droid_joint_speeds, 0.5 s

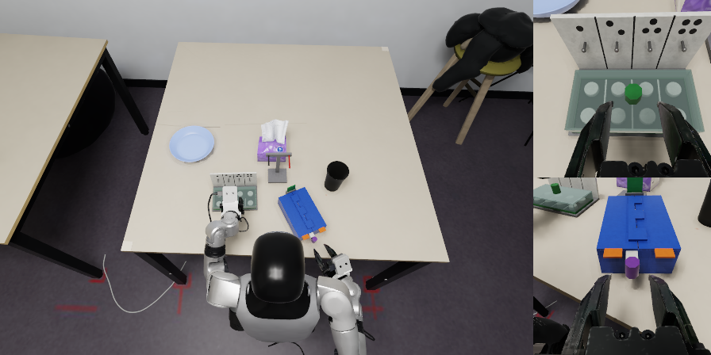R joints 44 -18 -8 -40 19 0 33, 168 -152 72, 87 41 -28, 42 -91 -2, 36. L joints -30 20 10 -29 -68 82 57, 342 154 85, 81 5 -58, 6 -100 -1, 41. Camera -117 40 1077, 48 0 -87, 2 -100 1

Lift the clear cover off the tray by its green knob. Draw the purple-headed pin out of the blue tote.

[-0.13, -0.04, 0.03, 0.02, -0.03, 0.16, -0.05, 0.58, 0.03, 0.15, -0.13, 0.04, -0.19, -0.19, 0.11, 0.51]
